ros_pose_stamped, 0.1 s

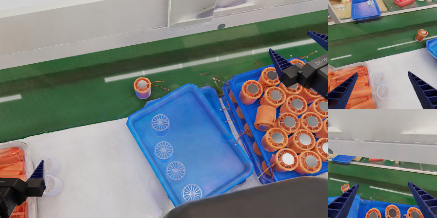R 440 -320 371, 93 25 -25, 25 -97 -1, 103. L 338 334 235, 78 -18 -60, -22 -97 0, 103. Camera 144 31 885, 37 -8 -93, -21 -98 0
right_pose: {position: {x: 0.4399, y: -0.3196, z: 0.3714}, orientation: {x: -0.786, y: -0.098, z: -0.605, w: 0.081}}
right_gripper: {position: 0.1034}
left_pose: {position: {x: 0.3376, y: 0.3336, z: 0.2351}, orientation: {x: 0.887, y: -0.101, z: 0.447, w: 0.050}}
left_gripper: {position: 0.1034}

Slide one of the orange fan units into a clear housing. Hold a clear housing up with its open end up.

right_pose: {position: {x: 0.4391, y: -0.3189, z: 0.3681}, orientation: {x: -0.788, y: -0.107, z: -0.600, w: 0.084}}
right_gripper: {position: 0.0676}
left_pose: {position: {x: 0.3382, y: 0.3278, z: 0.2340}, orientation: {x: 0.887, y: -0.105, z: 0.447, w: 0.051}}
left_gripper: {position: 0.0720}
